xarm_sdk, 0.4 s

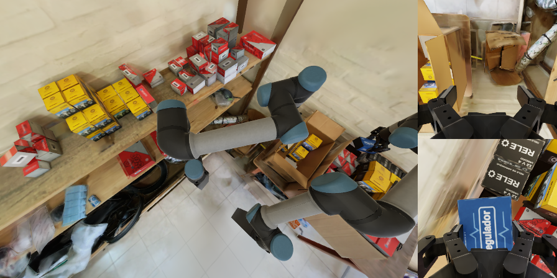R 752 -399 346, 6 -17 -98, -94 -35 0, 64. L 480 104 472, 24 -3 -97, 12 99 0, 85. Camera -56 142 1049, 30 25 -92, 65 -76 1
right.set_servo_cartesian([752.0, -398.6, 346.3, 179.8, -10.3, -69.8])
right.set_gripper_position(642)
left.set_servo_cartesian([480.2, 103.6, 472.3, 179.9, 13.9, 173.1])
left.set_gripper_position(849)

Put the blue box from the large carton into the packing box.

right.set_servo_cartesian([747.1, -396.0, 367.3, 180.4, -10.2, -70.4])
right.set_gripper_position(645)
left.set_servo_cartesian([480.2, 103.5, 472.2, 179.9, 13.9, 173.1])
left.set_gripper_position(850)
